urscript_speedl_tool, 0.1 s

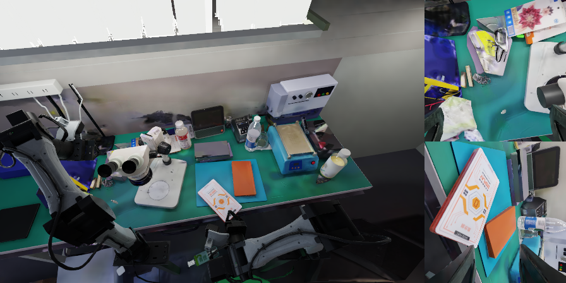R 49 742 218, -15 48 87, 10 -86 49, 42. L -471 546 389, -4 87 49, 100 2 4, 98. Camera 862, -2 78 62, 100 2 0

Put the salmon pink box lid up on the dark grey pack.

speedl(in_tool([0.002, -0.132, 0.031, -0.50, -0.11, -0.26]), a=5) # right
rq_move(147) # right
speedl(in_tool([0.000, 0.000, 0.000, 0.00, 0.00, 0.00]), a=5) # left
rq_move(0) # left
